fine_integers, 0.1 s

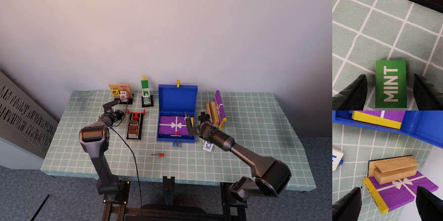R 295 -152 191, 55 -14 -82, 82 25 51, 57. L 420 383 24, 47 19 -86, 39 -92 1, 48. Camera -126 20 1053, 50 3 -86, 2 -100 -2
29525,-15188,19132,16146,20019,3386,5749,42048,38292,2362,-28799,-5904,-7852,4786

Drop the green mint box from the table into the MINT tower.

29529,-15192,19142,16145,20015,3386,5824,42324,38369,2202,-28762,-6040,-7819,4294
